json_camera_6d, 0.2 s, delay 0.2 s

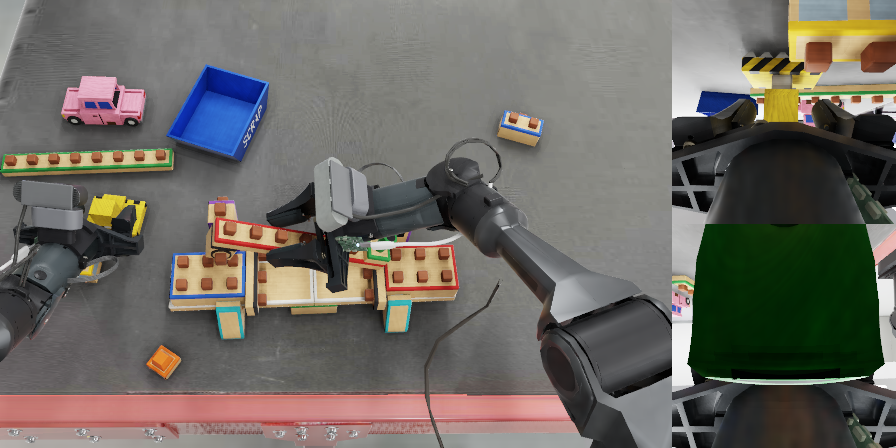R -69 17 773, -92 23 31, 5 87 -48, 31. L -325 -15 882, 9 -48 87, -99 -11 5, 54. Camera 840, 3 -46 -88
{"right": {"position": [-0.069, 0.017, 0.773], "rotation": [0.376, 0.431, 0.820, 0.053, 0.874, -0.483], "gripper": 0.031}, "left": {"position": [-0.325, -0.015, 0.882], "rotation": [-0.070, 0.871, 0.486, -0.993, -0.106, 0.048], "gripper": 0.054}}

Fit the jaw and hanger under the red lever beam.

{"right": {"position": [-0.070, 0.020, 0.770], "rotation": [0.379, 0.431, 0.819, 0.080, 0.866, -0.494], "gripper": 0.058}, "left": {"position": [-0.323, -0.010, 0.883], "rotation": [-0.096, 0.874, 0.476, -0.992, -0.125, 0.030], "gripper": 0.054}}
